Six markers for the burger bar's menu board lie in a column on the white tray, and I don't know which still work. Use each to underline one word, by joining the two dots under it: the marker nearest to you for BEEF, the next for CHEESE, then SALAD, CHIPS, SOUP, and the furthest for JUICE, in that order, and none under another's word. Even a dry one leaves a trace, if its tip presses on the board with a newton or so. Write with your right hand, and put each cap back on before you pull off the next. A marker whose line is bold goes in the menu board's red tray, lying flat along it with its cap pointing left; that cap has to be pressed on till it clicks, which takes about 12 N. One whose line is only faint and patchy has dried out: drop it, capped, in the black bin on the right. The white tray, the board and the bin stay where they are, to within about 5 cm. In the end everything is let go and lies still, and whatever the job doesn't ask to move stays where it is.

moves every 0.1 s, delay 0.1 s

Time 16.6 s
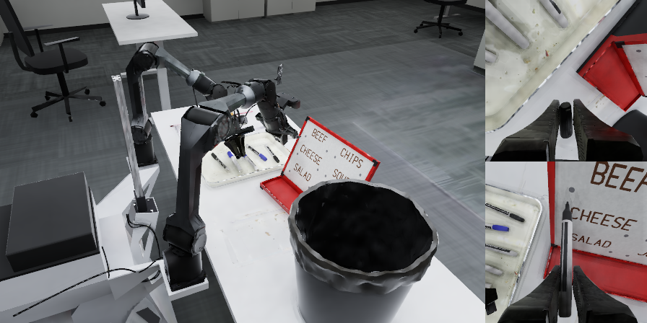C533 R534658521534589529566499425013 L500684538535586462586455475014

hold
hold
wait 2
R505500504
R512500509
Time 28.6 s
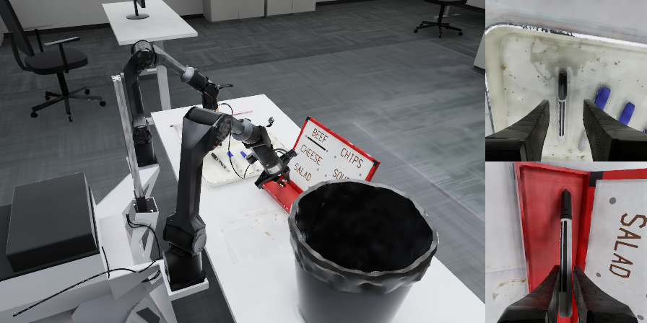C533 R537691506546587520574450545013 L475695574505600494585499553035

R519535487497501502500 L490504503500499503500
R514533489496501502500 L490504502500499503500
R510529492496500502508 L490504502500499503500
R506522494496500502500 L492504502500499503500
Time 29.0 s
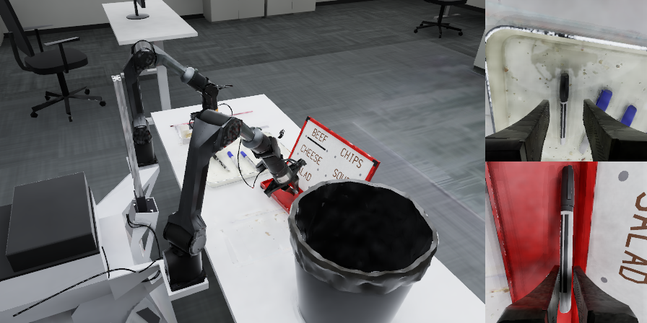C533 R543699505546587520575450543014 L474696574504600494585500553035

R504517494497499501500 L495502502
R502512494 L497501501
R501507494
R500505494498500501514
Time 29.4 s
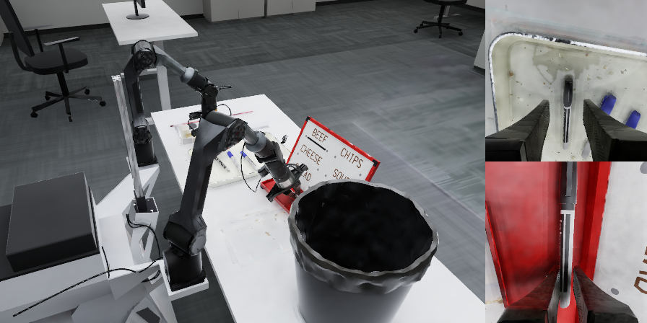C533 R545703505545587520575451545013 L472696574502600494584501554035

R499505494498501501508
R499504494
R500504494
R499503494
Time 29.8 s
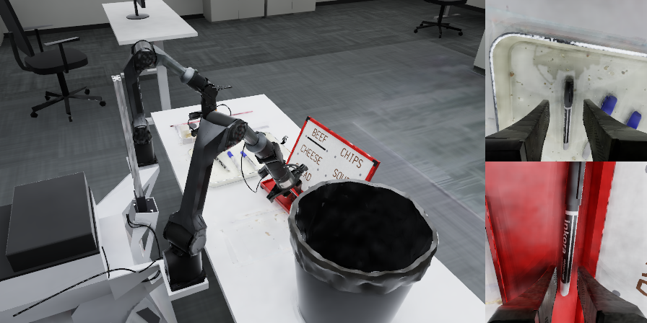C533 R545703505545587519575451546022 L472696574502600494584501554035

R499503494
R499503495
R497497494
R494492492
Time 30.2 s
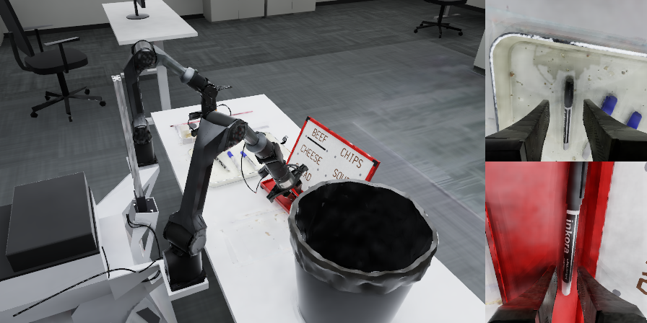C533 R545703504545587519575451545021 L472696574502600494584501554035

R488479489499500500505
R484466489500500500505
R483460493501499499508
R483460497502499499506
